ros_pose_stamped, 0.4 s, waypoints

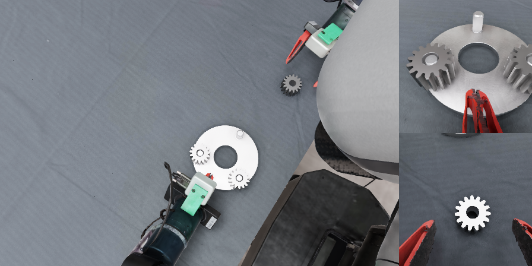R 183 -237 54, 17 69 -70, 97 -24 0, 68. L 233 66 17, 1 -87 -50, -100 1 -2, 0. Camera 200 150 708, 14 -22 -96, -84 -54 0
right_pose: {position: {x: 0.1828, y: -0.2374, z: 0.0541}, orientation: {x: -0.725, y: -0.571, z: -0.303, w: 0.237}}
right_gripper: {position: 0.0677}
left_pose: {position: {x: 0.2334, y: 0.0656, z: 0.0172}, orientation: {x: 0.606, y: -0.618, z: 0.359, w: 0.348}}
left_gripper: {position: 0.0000}

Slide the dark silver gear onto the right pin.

right_pose: {position: {x: 0.1860, y: -0.2281, z: 0.0326}, orientation: {x: -0.737, y: -0.556, z: -0.308, w: 0.231}}
right_gripper: {position: 0.0676}
left_pose: {position: {x: 0.2317, y: 0.0732, z: 0.0086}, orientation: {x: 0.615, y: -0.621, z: 0.346, w: 0.341}}
